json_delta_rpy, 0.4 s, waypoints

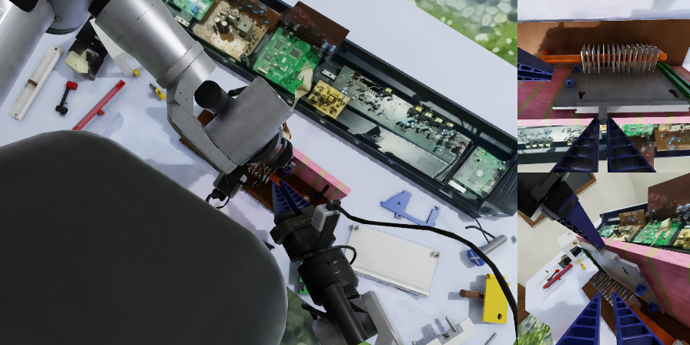R 275 -35 147, 53 82 -20, 68 -55 -47, 16. L 327 26 177, 18 -1 -98, 8 100 0, 10. Camera 145 -71 989, 15 10 -98, 54 -84 0

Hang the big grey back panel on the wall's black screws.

{"right": {"position": {"x": 0.0, "y": 0.0, "z": 0.1}, "rotation": {"roll": 0.1, "pitch": 0.0, "yaw": -0.1}, "grip": 0.17}, "left": {"position": {"x": 4.5, "y": 0.4, "z": -0.1}, "rotation": {"roll": 0.0, "pitch": -0.2, "yaw": 0.0}, "grip": 0.00}}
